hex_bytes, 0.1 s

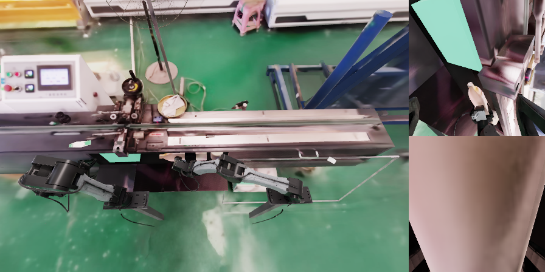R -92 1129 483, -1 58 81, -1 -81 58, 77. L -572 908 319, 24 61 75, 26 -79 56, 97. Camera 957, 0 87 49, 100 0 0

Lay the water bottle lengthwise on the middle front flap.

7FA7EA81680A7FF7FA9FE800800800800800800000
